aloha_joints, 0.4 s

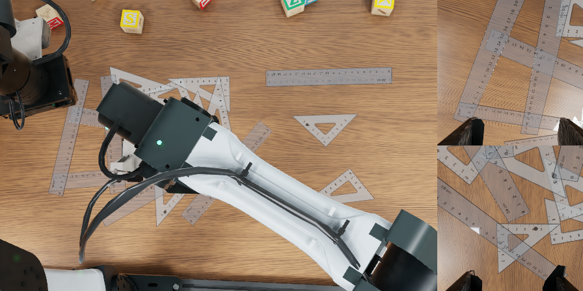R joints 60 120 105 -71 -1 -31, 213 116 119, 2 6 -100, 100 0 2, 47. L joints 14 97 81 -73 0 0, 295 325 145, -1 0 -100, 26 -97 -1, 48. Camera 139 2 851, 13 11 -99, 3 -99 -11
[0.248, 1.692, 1.408, -1.282, -0.003, -0.008, 0.46, 1.046, 2.099, 1.830, -1.236, -0.009, -0.537, 0.45]

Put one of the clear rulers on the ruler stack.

[0.265, 1.717, 1.418, -1.274, 0.004, 0.008, 0.45, 1.112, 2.331, 2.049, -1.296, 0.017, -0.967, 0.46]
